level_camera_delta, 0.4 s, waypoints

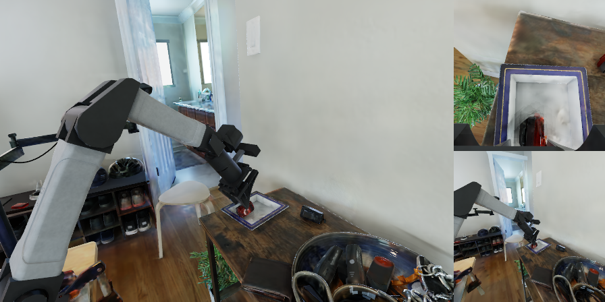R 12 368 589, 47 83 31, 63 -7 -77, 46. Camera 410, -2 31 95, 100 8 0

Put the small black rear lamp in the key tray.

R532420481506499497528
